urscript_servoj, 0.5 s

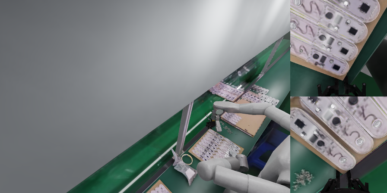R joints 72 33 -98 -50 -13 -25 62, 507 -303 16, 0 -2 -100, 70 72 -1, 14. L joints -78 22 121 -121 -130 37 62, 185 49 16, 5 0 -100, -88 -48 -4, 12. Camera 223 781 1139, 59 -52 -62, -66 -75 0
servoj([1.2566, 0.5808, -1.7165, -0.8806, -0.2241, -0.4444, 1.0868]) # right
rq_move(203) # right
servoj([-1.3549, 0.3803, 2.1070, -2.1069, -2.2665, 0.6528, 1.0762]) # left
rq_move(212) # left

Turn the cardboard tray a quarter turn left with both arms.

servoj([1.2570, 0.5545, -1.7186, -0.8406, -0.2196, -0.4762, 1.0774]) # right
rq_move(143) # right
servoj([-1.3737, 0.3544, 2.1208, -2.0983, -2.2802, 0.6128, 1.0846]) # left
rq_move(142) # left
